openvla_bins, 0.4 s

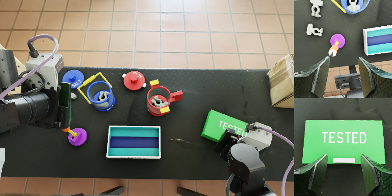R 282 138 627, 34 -54 77, 92 35 -15, 62. L -221 37 488, 9 -13 99, 99 15 -7, 54. Camera 702, 0 -38 -93

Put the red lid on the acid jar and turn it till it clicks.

130 107 78 90 106 87 183 184 71 154 121 120 99 154
